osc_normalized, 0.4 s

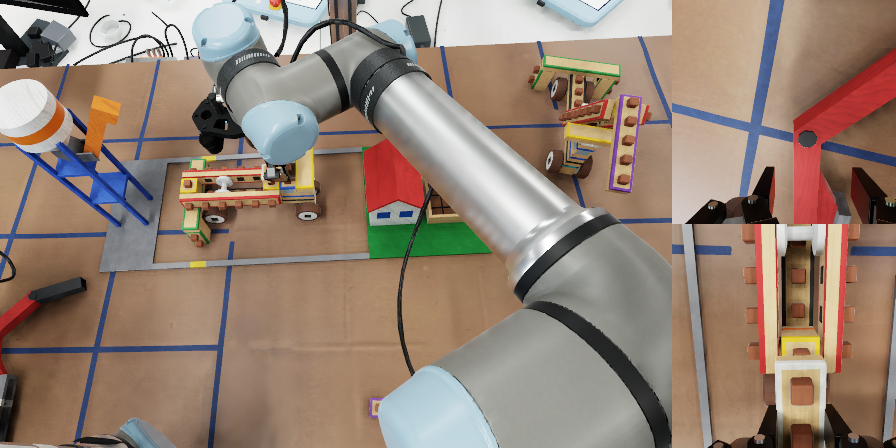R 605 109 154, 0 -7 -100, 100 3 0, 31. L 328 668 80, -23 3 -97, 21 -97 -8, 54. Camera 192 -19 828, 41 5 -91, 0 -100 -5

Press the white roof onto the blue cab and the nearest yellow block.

[0.008, 0.016, -0.007, 0.000, 0.000, 0.000, 1.00, 0.000, 0.000, 0.000, 0.000, 0.000, 0.000, -0.22]
